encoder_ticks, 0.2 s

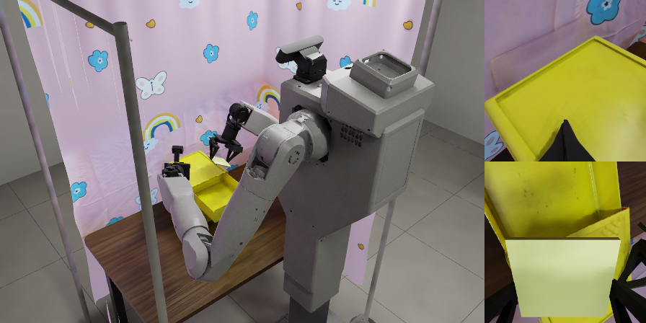R joints -25 -15 35 106 41 26 96, 495 69 286, 3 46 -89, 26 85 45, 76. L joints 4 35 -15 -101 21 27 31, 603 188 233, 64 -64 -43, -71 -71 0, 0. Camera -818 1019 1379, 64 -52 -56, -63 -78 0
1767,1882,2451,3257,2511,2343,3137,76,2088,2444,1882,895,2290,2351,2400,0

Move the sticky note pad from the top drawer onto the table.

1817,1878,2398,3269,2542,2393,3138,69,2088,2444,1882,895,2290,2351,2400,0
